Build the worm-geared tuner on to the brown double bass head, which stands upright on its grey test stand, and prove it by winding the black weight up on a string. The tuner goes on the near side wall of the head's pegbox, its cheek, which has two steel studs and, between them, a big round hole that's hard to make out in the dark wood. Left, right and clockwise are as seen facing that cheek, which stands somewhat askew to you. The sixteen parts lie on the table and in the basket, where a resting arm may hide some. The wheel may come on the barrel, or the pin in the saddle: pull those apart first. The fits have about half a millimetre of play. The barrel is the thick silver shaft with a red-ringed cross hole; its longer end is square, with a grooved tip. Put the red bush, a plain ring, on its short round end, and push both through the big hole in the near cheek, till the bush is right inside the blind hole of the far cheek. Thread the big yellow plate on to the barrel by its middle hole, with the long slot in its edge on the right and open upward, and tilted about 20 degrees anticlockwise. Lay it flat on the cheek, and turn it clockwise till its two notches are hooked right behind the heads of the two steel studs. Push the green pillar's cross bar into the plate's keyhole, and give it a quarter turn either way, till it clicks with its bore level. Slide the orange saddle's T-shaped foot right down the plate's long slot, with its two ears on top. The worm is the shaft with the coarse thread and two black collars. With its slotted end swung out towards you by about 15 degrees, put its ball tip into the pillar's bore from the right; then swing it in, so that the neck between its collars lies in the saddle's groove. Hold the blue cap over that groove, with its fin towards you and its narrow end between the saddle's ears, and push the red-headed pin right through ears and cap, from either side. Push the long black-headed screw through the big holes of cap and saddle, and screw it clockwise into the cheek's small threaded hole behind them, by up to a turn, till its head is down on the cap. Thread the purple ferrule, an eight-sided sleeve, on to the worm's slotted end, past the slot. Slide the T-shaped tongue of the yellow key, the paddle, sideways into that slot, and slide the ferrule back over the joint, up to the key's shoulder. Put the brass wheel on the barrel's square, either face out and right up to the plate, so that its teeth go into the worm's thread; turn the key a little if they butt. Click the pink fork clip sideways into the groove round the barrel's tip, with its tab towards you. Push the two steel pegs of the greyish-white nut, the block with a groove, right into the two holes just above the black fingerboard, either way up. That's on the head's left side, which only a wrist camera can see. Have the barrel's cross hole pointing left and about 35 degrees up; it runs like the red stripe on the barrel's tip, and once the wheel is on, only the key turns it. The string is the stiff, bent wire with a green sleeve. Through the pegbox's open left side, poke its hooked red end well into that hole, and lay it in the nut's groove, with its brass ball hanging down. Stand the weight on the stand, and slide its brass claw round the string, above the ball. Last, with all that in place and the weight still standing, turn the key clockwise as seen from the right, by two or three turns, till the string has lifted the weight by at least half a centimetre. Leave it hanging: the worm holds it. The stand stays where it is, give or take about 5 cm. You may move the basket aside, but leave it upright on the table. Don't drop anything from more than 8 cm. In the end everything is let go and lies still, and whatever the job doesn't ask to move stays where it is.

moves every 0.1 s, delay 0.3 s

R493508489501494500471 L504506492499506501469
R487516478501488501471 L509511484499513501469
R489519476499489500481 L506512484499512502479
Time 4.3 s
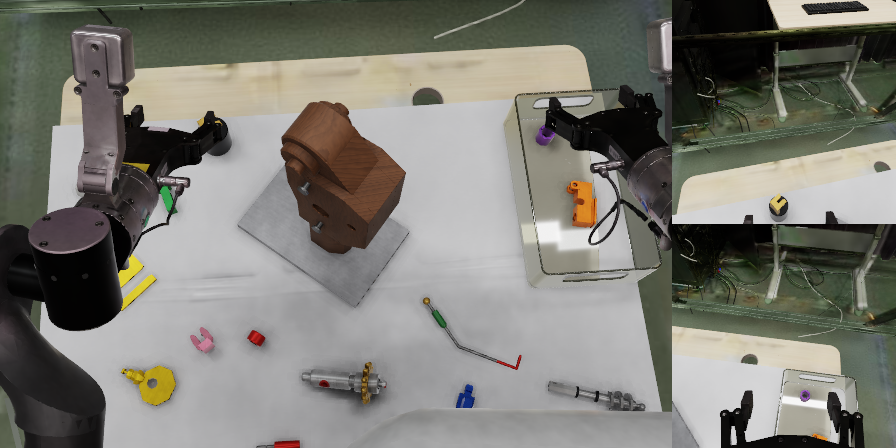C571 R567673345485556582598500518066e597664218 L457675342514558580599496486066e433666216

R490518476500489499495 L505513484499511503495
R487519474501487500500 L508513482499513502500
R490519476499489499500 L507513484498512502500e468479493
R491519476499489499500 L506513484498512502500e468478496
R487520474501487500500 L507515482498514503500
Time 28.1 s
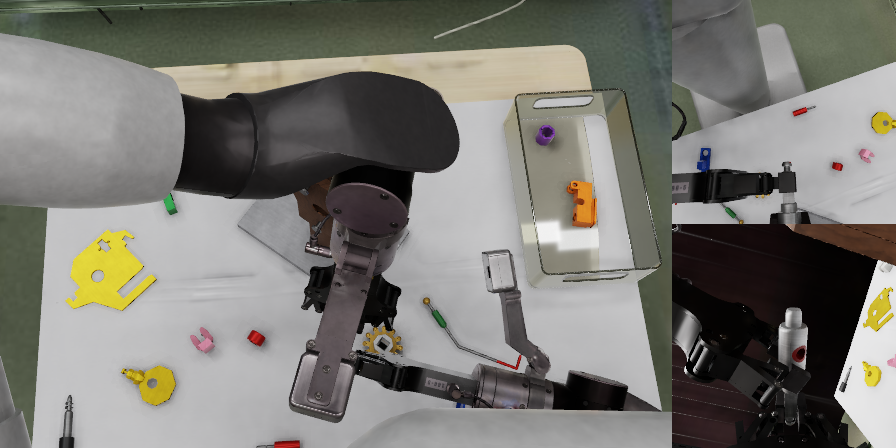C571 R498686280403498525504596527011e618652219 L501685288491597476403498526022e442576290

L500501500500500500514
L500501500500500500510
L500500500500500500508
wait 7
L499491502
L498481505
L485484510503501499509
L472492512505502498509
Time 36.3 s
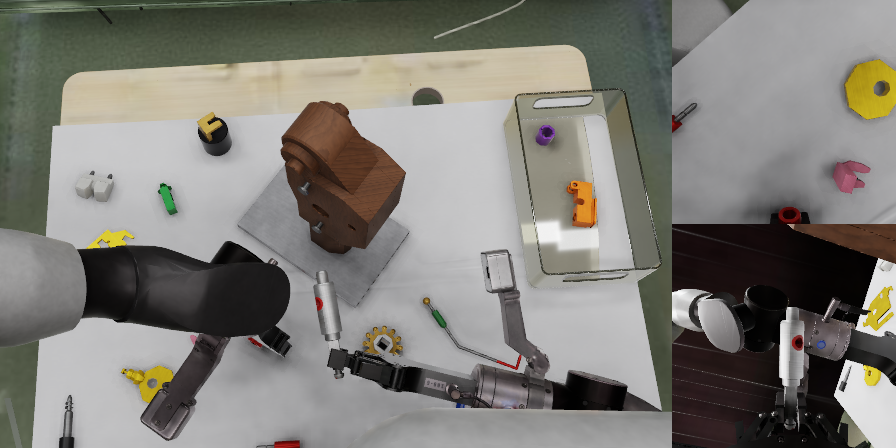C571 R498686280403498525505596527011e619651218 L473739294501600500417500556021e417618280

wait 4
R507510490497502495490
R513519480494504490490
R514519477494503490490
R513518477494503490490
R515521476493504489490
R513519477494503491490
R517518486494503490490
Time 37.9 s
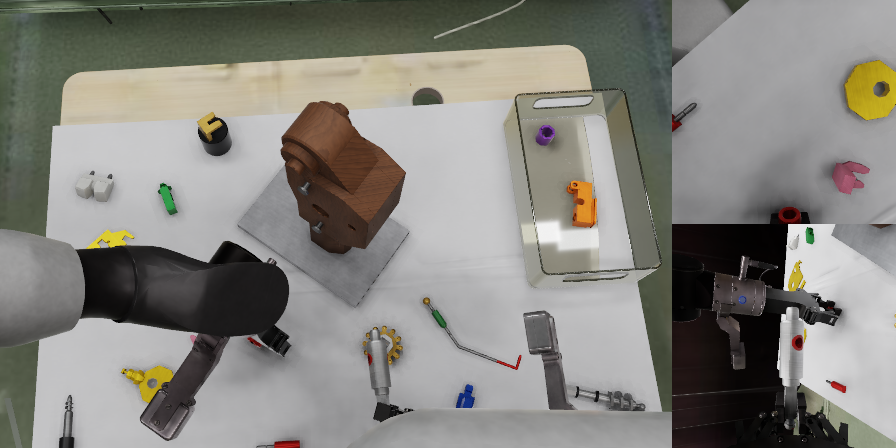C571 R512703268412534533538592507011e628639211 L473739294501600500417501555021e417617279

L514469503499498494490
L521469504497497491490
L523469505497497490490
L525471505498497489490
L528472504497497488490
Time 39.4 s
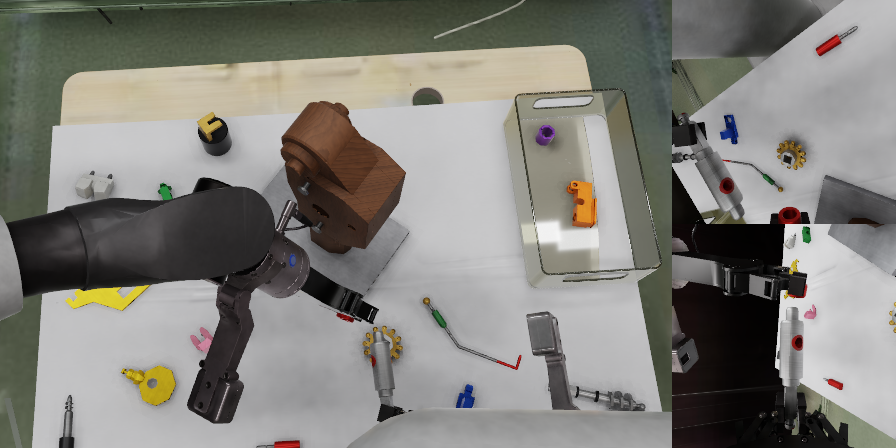C571 R512703267412534532538592507011e629638211 L506705295551586492423550540021e408611274

L515493497498499494490
L513495497499499494490
L514494497499499494490
L513495496499499494490
L512495497500499495490e500508497
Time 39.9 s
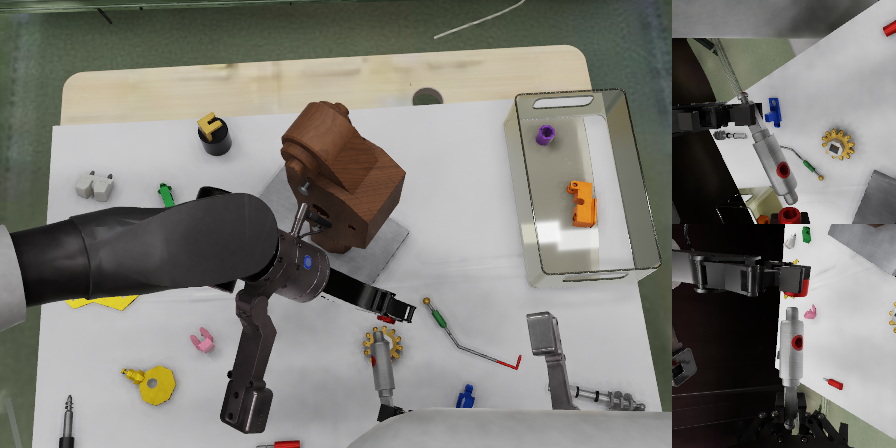C571 R512703267412534532538592507011e629638211 L516700293564577491430562535021e408614273

L509496496499499496490
L509496497499499496490
L508497498500499496490
L508496498500499496490
L508496497499500497490
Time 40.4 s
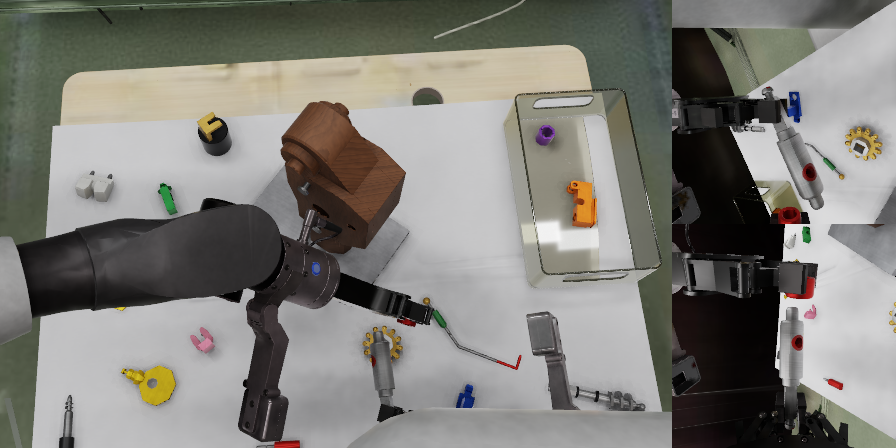C571 R512703267412534532538592507011e629638211 L520699292569572492434567533021e408617272

L505497498
L503498499
L502499500
L502499500
L502498500
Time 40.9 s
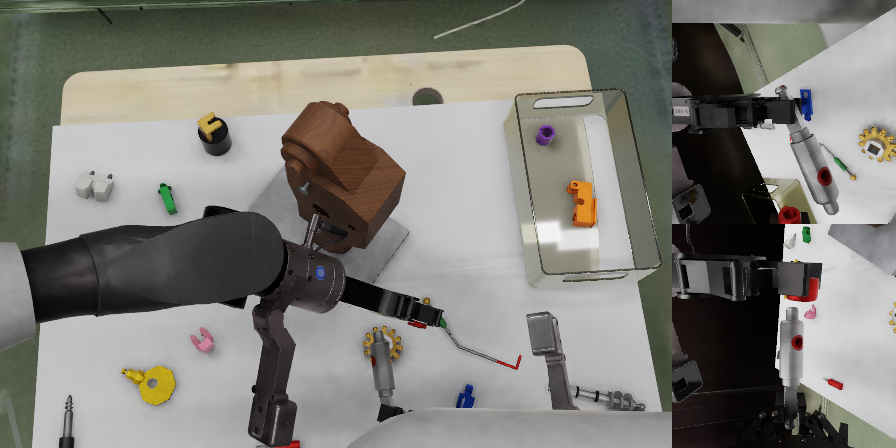C571 R512703267412534532538592507011e629638211 L522698292571570492436569533021e408618272

L502498500
L502498500
L502498500
L502498500
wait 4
R500500499501504500490
R500500499503507500490
R500501497502507500490
R500501496502507500490
R500501497502508500490
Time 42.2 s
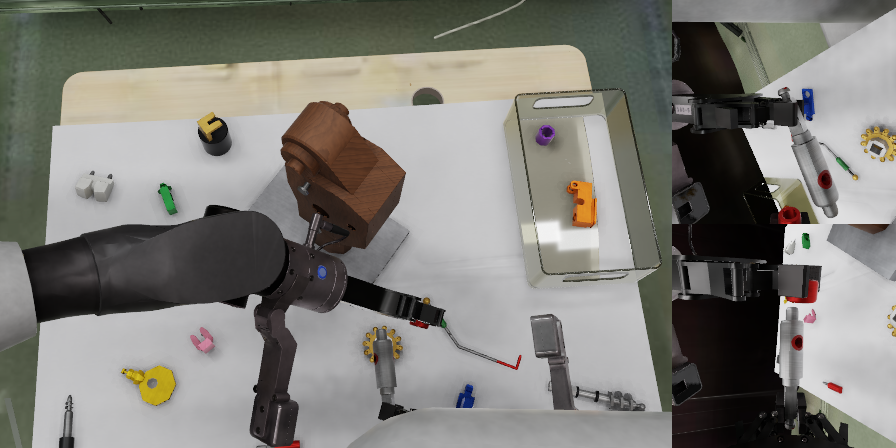C571 R512703268414533539539592508011e628638209 L523698292572569492436570533021e408618272

R499501496502508501490
R499501496502507501490
R500501497502507500490
R500501498502508500490
R500502497502508501490
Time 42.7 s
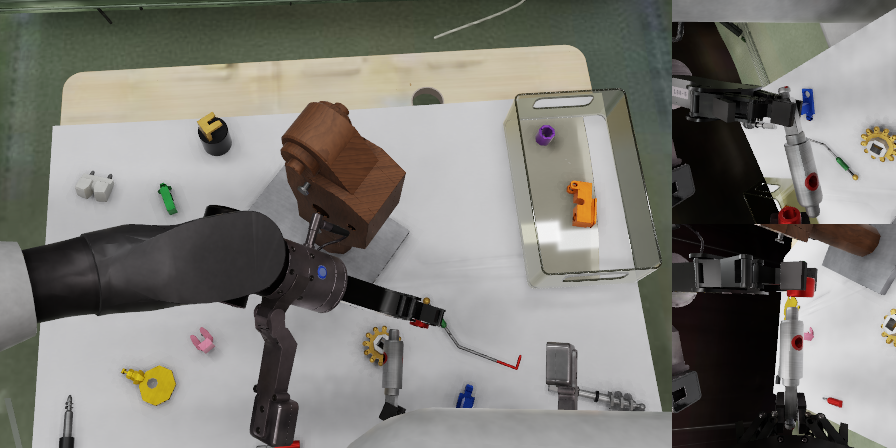C571 R513702268420530551539592507011e625639203 L523698292572569492436570533021e408618272

R500502497502507501490
R500502498502507500490
R500501498501504500490
R497501496
R500500500500500500490
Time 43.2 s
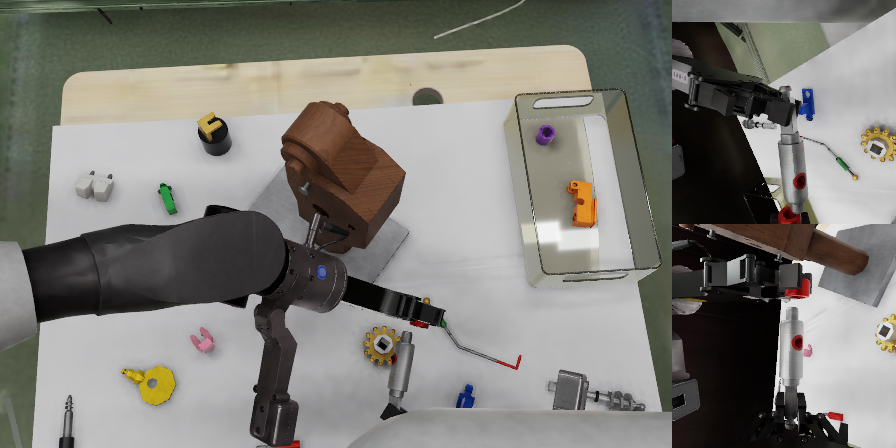C571 R514702269428526565540591507011e622641198 L523698292572569492436570533021e408618272

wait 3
R498500500500503500490
R498500500
R496500498
R500500500500500500490
hold
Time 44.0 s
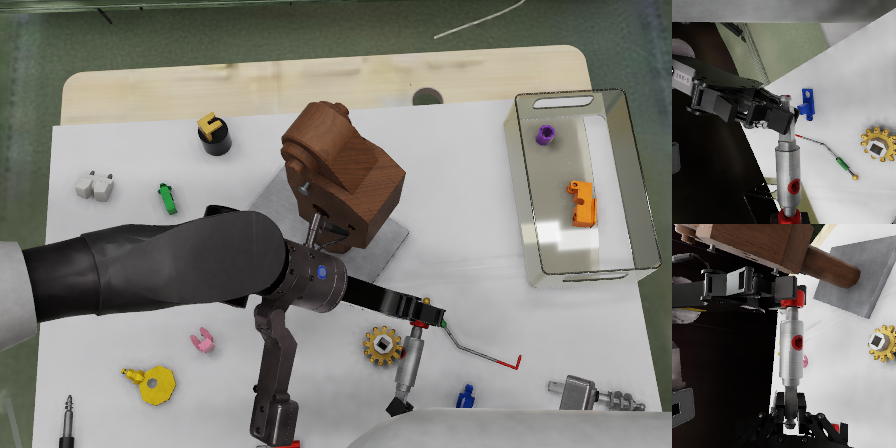C571 R515703270431526567541591507011e621641197 L523698292572569492436570533021e408618272

hold
hold
R497499499499503502490
R497499499499503502490
R500500500500500500490
R500500500 L498502499
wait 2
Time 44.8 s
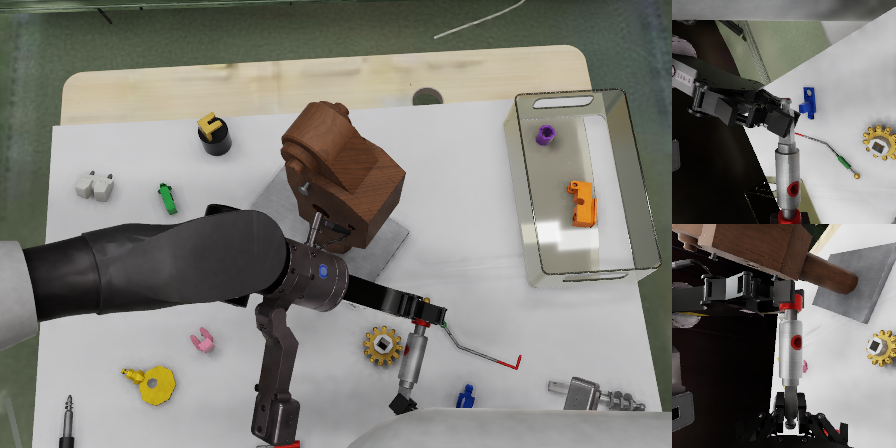C571 R516702270432526568541591507011e620641196 L523698292572569492437570533021e408618272

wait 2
R498501501500502501490
R498501501
R498500500
R500500500500500500490
hold
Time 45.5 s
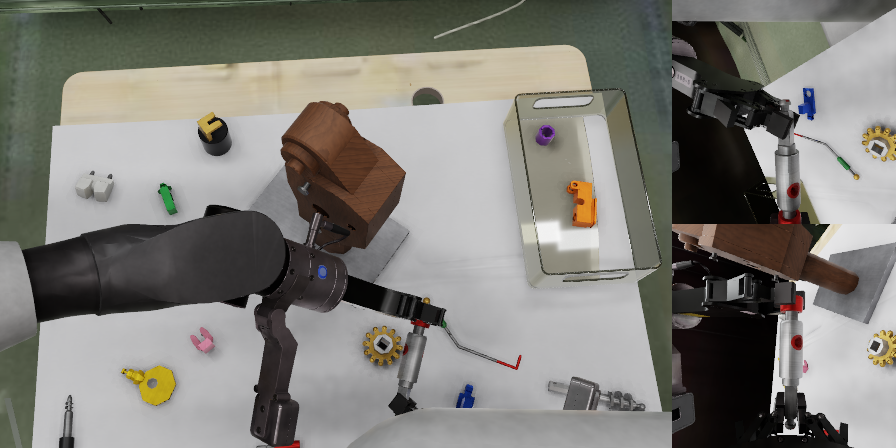C571 R516702271433525570540591507011e620641196 L523698291572569492437570533021e408618272

hold
hold
R498500501500503501490
R498500501
R500500500500500500490
R500500500500500500490
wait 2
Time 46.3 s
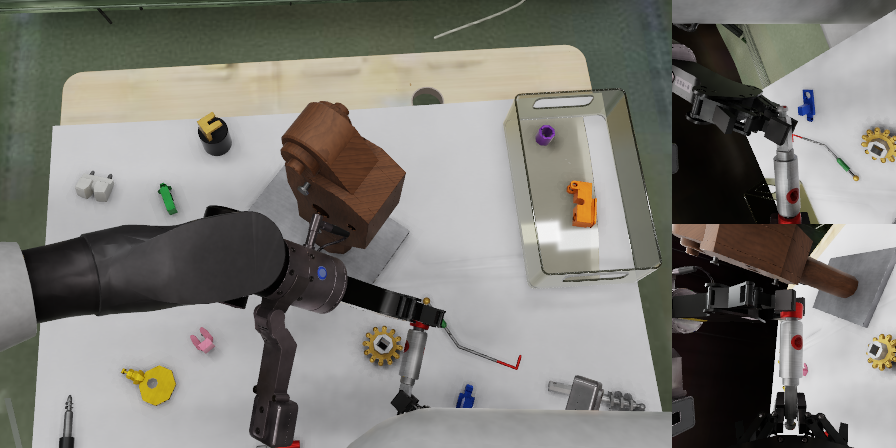C571 R516702271433525570540591507011e620641196 L523698291572569492437570533021e408618272

hold
hold
L501500501500500500514
L501500501500500500510
L500500501500500500508
hold
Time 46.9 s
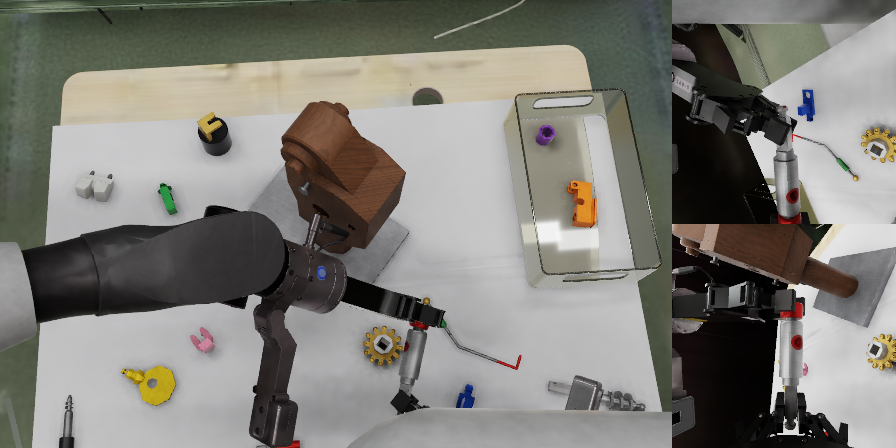C571 R516702271433525570540591507011e620641196 L523698292572569492436570533026e408618272

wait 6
L500500495500499500505
L499502490500498499505
L498503487
L497503488
L498502491499499500500
